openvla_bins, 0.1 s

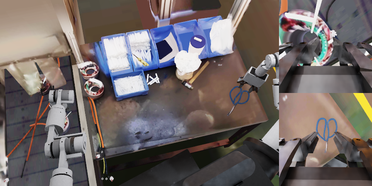R 586 -26 1513, 5 33 94, 85 48 -21, 42. L -434 136 1546, -12 35 93, 40 -84 37, 26. Base. Camera 1506, 0 -40 -92

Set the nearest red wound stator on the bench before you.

128 128 128 128 128 128 152 132 128 127 129 129 126 0 128 128 128
